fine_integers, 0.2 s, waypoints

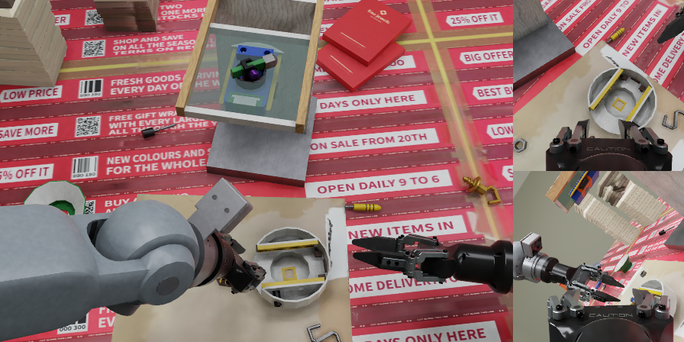R 404 -143 143, 27 96 -7, 57 -22 -79, 77. L 426 -2 81, 28 -36 -89, -81 -59 -1, 43. Camera 126 24 840, 51 -6 -86, -11 -99 0
40441,-14336,14269,-16548,-3161,-7052,7677,42627,-156,8100,25561,-13073,6275,4281

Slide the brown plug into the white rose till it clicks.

40444,-14348,14274,-16575,-3146,-7117,7588,41259,3849,5103,29064,-4671,8438,4218
